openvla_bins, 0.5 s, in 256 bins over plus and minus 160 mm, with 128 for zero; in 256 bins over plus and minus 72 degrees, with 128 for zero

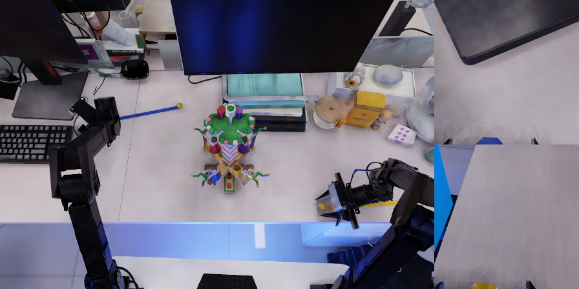R 319 190 925, -80 36 48, -14 -89 42, 45. L -450 -80 1075, -68 -13 72, 53 -77 35, 45. Camera 945, -3 -43 -90

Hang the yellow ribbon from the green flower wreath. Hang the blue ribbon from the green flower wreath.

128 129 128 128 128 128 16 128 128 129 128 128 128 17
